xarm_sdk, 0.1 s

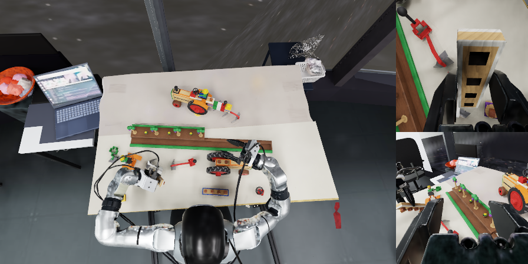R 316 -102 270, 50 86 -7, 85 -50 -16, 53. L 219 197 126, 4 -54 -84, -85 42 -31, 31. Camera 77 4 1031, 37 1 -93, -3 -100 -2
right.set_servo_cartesian([316.4, -101.9, 269.7, -113.9, -80.0, -6.3])
right.set_gripper_position(540)
left.set_servo_cartesian([219.4, 197.4, 126.5, -159.7, -26.3, -125.6])
left.set_gripper_position(315)

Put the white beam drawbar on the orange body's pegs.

right.set_servo_cartesian([306.3, -99.2, 260.2, -115.3, -81.1, -2.9])
right.set_gripper_position(546)
left.set_servo_cartesian([214.4, 162.0, 135.4, -154.7, -37.4, -128.1])
left.set_gripper_position(178)
